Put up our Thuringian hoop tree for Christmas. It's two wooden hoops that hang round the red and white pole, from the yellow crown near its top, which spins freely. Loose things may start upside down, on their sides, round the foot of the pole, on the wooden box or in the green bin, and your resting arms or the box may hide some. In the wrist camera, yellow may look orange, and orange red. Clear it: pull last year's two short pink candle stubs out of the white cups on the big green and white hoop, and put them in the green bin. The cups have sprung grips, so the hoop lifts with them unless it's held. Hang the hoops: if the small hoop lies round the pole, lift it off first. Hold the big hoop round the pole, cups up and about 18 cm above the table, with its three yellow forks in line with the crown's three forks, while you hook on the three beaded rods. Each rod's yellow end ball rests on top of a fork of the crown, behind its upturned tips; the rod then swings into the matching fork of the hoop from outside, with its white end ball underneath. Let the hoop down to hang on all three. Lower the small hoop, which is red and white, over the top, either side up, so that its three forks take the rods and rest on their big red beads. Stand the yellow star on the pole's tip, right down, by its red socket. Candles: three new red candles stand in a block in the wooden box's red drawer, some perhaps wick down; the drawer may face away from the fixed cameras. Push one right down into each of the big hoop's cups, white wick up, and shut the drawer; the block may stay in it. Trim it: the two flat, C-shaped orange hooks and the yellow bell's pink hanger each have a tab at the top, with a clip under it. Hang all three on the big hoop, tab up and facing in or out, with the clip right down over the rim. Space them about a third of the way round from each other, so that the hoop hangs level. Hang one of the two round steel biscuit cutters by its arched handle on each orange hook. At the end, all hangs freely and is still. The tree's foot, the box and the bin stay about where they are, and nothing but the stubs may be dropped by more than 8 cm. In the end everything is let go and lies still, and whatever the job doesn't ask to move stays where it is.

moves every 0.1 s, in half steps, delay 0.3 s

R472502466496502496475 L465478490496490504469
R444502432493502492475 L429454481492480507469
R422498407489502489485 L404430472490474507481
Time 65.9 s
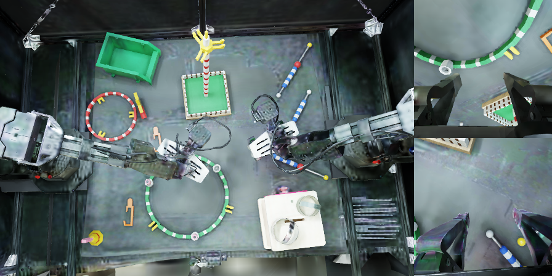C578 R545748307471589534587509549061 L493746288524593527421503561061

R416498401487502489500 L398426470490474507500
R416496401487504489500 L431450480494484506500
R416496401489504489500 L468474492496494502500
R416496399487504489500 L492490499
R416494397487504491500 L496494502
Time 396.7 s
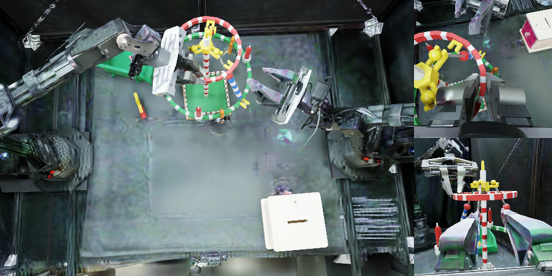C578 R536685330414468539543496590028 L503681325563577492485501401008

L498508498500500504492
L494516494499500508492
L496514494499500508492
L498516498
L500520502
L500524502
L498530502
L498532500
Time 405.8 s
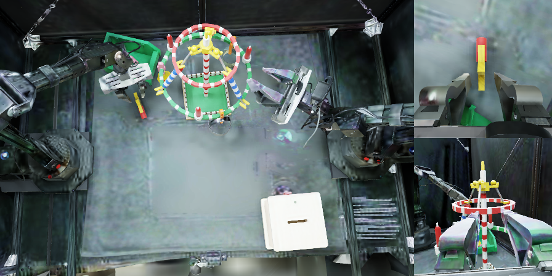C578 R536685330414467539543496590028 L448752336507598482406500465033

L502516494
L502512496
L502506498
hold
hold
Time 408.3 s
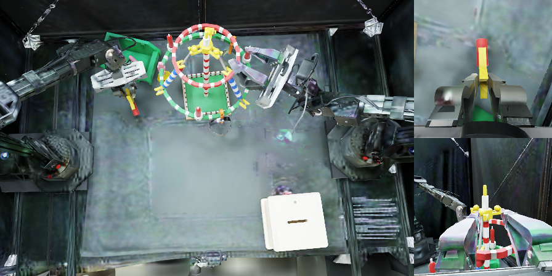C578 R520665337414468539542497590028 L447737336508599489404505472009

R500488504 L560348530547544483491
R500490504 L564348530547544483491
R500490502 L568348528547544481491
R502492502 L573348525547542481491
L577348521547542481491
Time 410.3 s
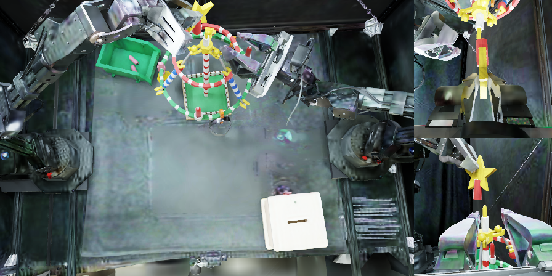C578 R518660338414468539543496590028 L501643344569555547442503581009

L508514501508504495491
L500500498506502494491
L498490500504502496491
L496482500
L494480500
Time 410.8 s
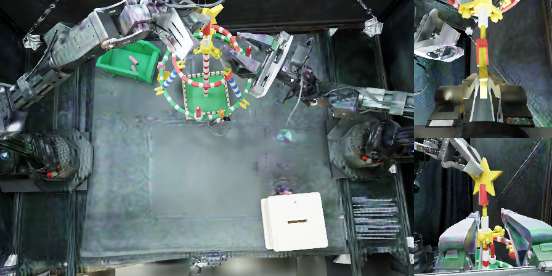C578 R518660338414468539543496590028 L505646344572551547445500584009

L496480500504500494491
L494480502504500494491
L496484500
L498492500
hold
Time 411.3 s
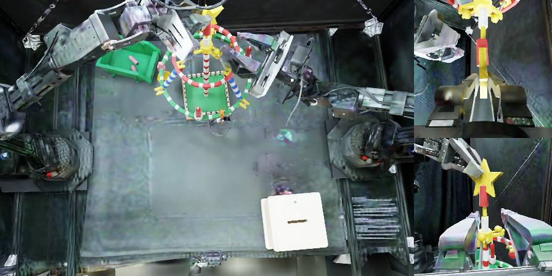C578 R518660338414468539543496590028 L505646344573550547446500584009

hold
hold
hold
hold
hold
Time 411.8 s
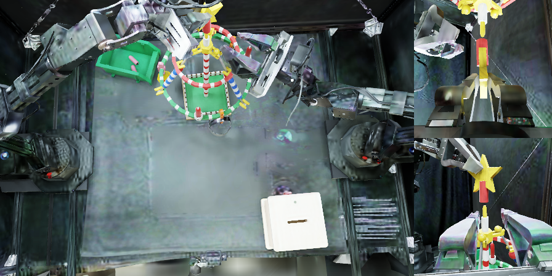C578 R518660338414468539543496590028 L504644344573549548446499584009

L498504500
L500508498
L500510500
L500510500
L502510500
L502510500
L500510502
L500510500
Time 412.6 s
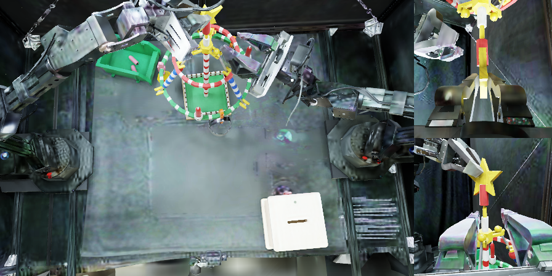C578 R518660338414468539543496590028 L504646344573549548446499584009

L500506500
hold
hold
hold
hold
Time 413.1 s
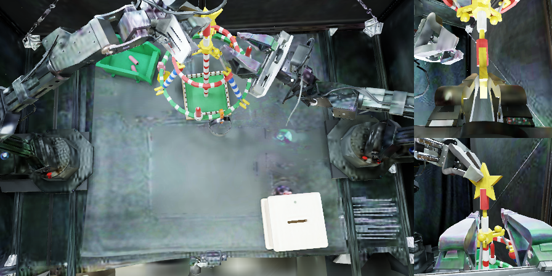C578 R518660338414468539543496590028 L505648344573549548446498584009

hold
hold
hold
hold
hold
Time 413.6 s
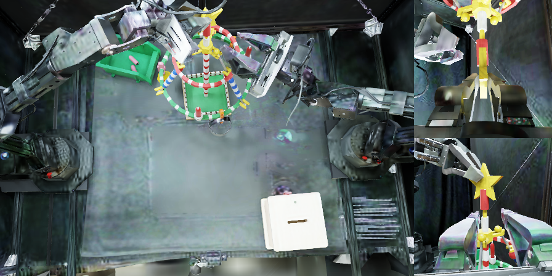C578 R518660338414468539543496590028 L505648344573548548446499584009

hold
L498506500
L500514500
L500510502
L500512500
L500514500
L500510500
L500512500
L500514500
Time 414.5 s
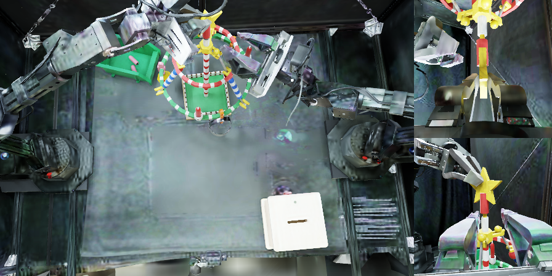C578 R518660338414468539543496590028 L504650344573549548446499584009

L502512500
L502506500
L500504502
L500504502
L500504500
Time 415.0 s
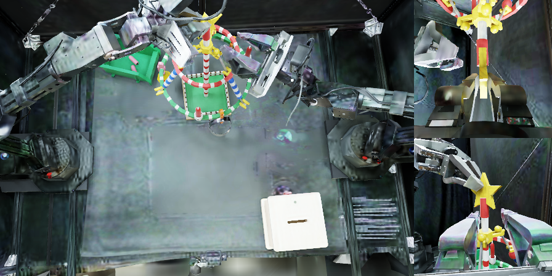C578 R518660338414468539543496590028 L504652344574548548446499584009

L502506500
L502506500
L500504502
L500504502
L502504500
L502504500
L500506502
hold
hold
L502504500
hold
L502504500
hold
hold
L502504500
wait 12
L500502500498500502522
L500502500498500502522
L500498500500500500517
L498482498
L498482498
L494484502
L494484500
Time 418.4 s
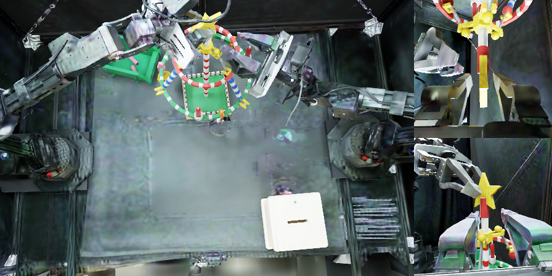C578 R518660338414468539543496590028 L505655344572551547446499584030

L494486500
L496488498
L500492500
hold
hold
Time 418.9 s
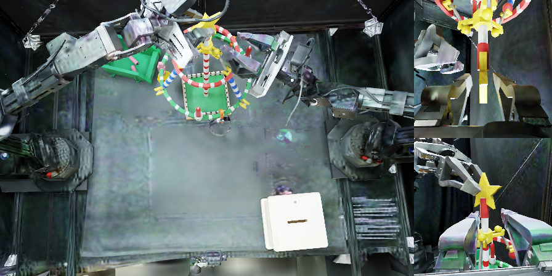C578 R518660338414468539543496590028 L505653344573549547446499584030

hold
hold
hold
hold
hold
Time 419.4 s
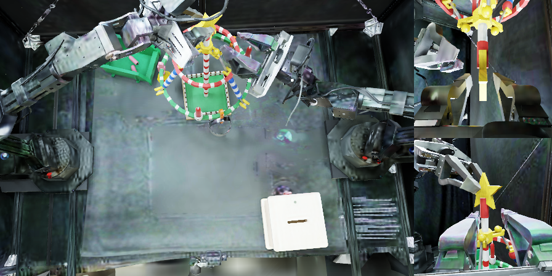C578 R518660338414468539543496590028 L505653344573549547446499584030

hold
L481490487
L461474476
L448466465
L448468459
L448476459
L450478459
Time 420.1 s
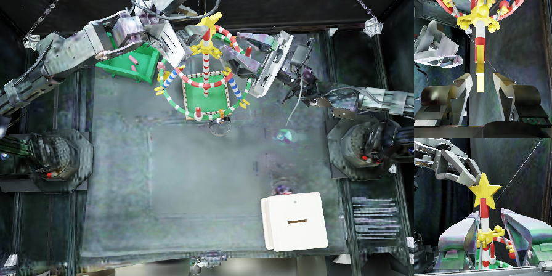C578 R518660338414468539543496590028 L499647342573548548446499584030

L450478461
L450480461
L450476461
L452476461
L472484474
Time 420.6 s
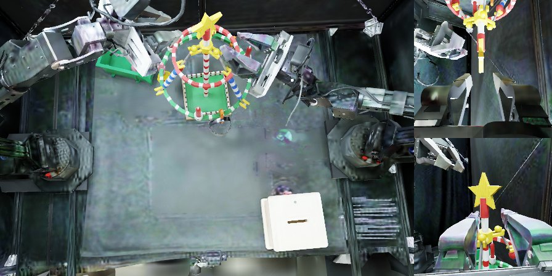C578 R518660338414468539543496590028 L487639334574548548446499584030

L491496485
L502506496
L506510498
L506508498
L506508496
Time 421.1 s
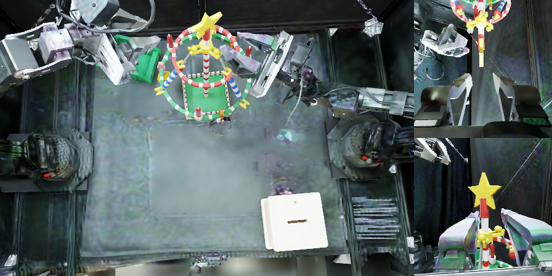C578 R518660338414468539543496590028 L480635329573548548446499584030

L506508498
L508508499
L506508500
L504506500
L504506500
L502504500
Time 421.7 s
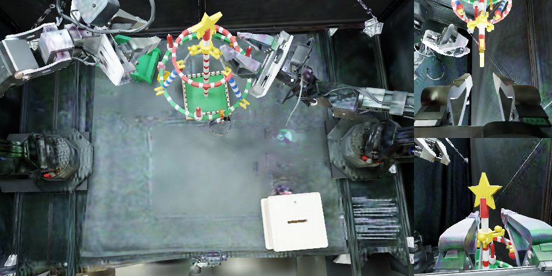C578 R518660338414468539543496590028 L480636329573548548446499584030

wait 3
R527504488495502490531 L502502500500500500529
R552512473489502477531 L500502500500500500529
R546512475489500481519 L500502500500500500517
R546520469487498479500
R556526465484498473500
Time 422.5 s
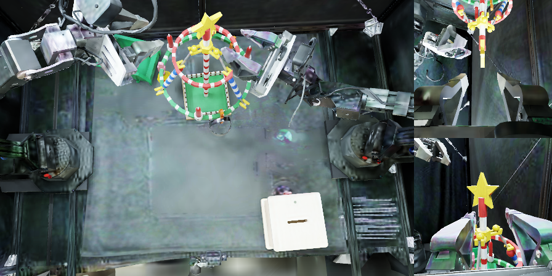C578 R522659338413473542545495589055 L481636329573549548446499584056

R544522471487498479500
R540522470485496481500
R540526472485498477500
R542524469485498479500
R526520476487496487500
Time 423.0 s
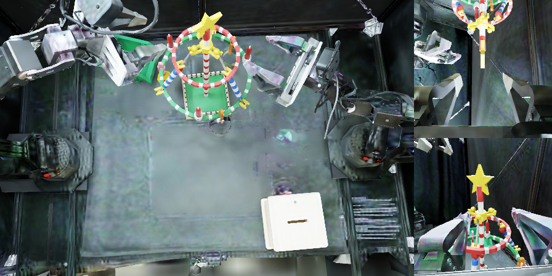C578 R532661333411487544545495589058 L481636329573549548446499584058

R517520479487496489500
R517522483489498487500
R517520481489498489500
R513518483489496491500
R509516487491498491500
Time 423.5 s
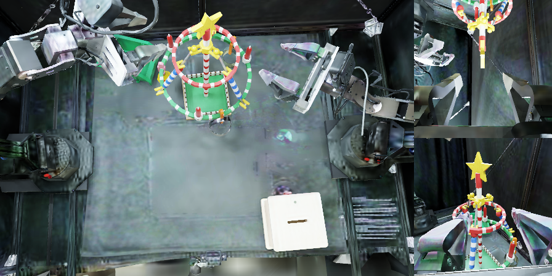C578 R540662329411500545545494589058 L481636329573549548446499584058

R507514488492498494500
R505512486494498496500
R503510488494496494500
R503512488496496494500
R503510490496498494500
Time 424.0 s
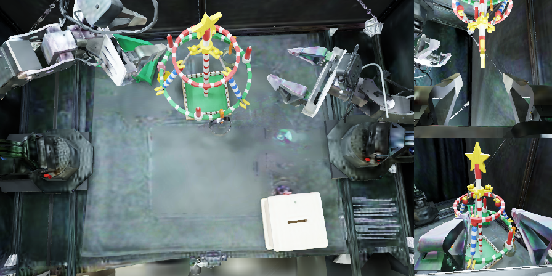C578 R545664327411507545545497589058 L481636329573549548446499584058

R501508492
R495506492
R492504494
R492504494
R492502494
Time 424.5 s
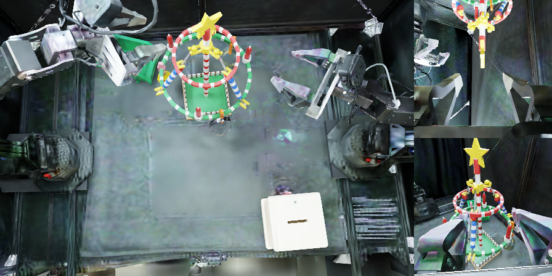C578 R546665327412510545545497589058 L481636329573549548446499584058

R492502494
R494502498
R496500498
hold
hold
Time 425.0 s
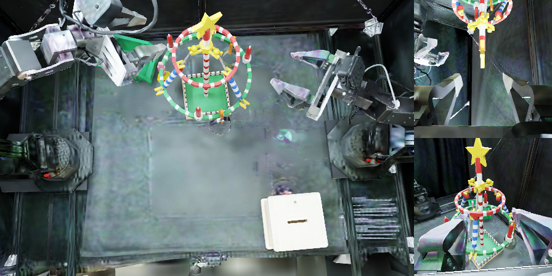C578 R546666326411511544544497590058 L481636329573549548446499584058

hold
hold
hold
hold
hold
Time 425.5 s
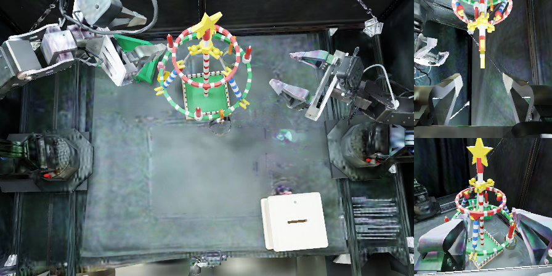C578 R546665326411511544544497590058 L481636329573549548446499584058

hold
hold
hold
hold
hold
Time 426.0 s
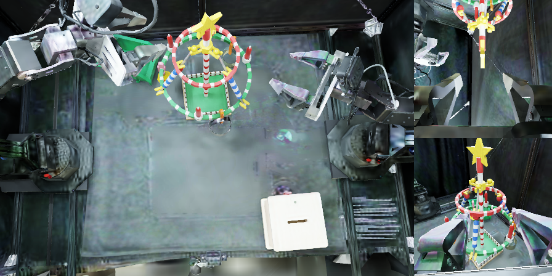C578 R546665326411511544544497590058 L481636329573549548446499584058

hold
hold
hold
hold
hold
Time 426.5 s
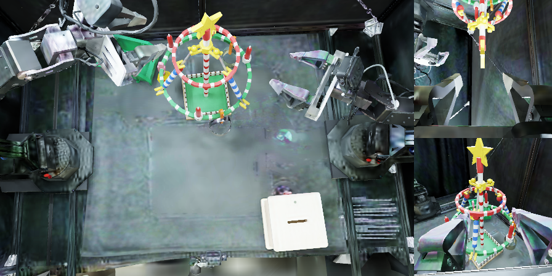C578 R546665326411511544544497590058 L481636329573549548446499584058

done
